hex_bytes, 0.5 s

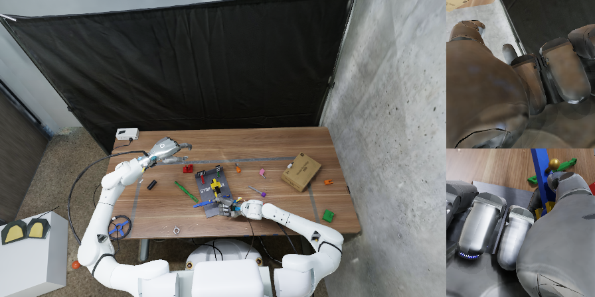R -74 1293 536, -98 2 19, -2 -100 2, 10, tips -37 -154 228, -36 -171 229, -13 -144 130, 6 -146 130, 25 -150 123. L -180 996 652, 60 73 32, 36 -61 70, 30, tips -36 143 235, -36 180 235, -12 143 138, 9 144 134, 28 149 125. Camera 1391, -1 83 56, 100 2 0

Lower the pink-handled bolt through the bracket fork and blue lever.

87580779E800800800AF47CD85A8257DB78182C800800800800800800800800800800800800800800800A96800800800800800800800800800800800800800800800
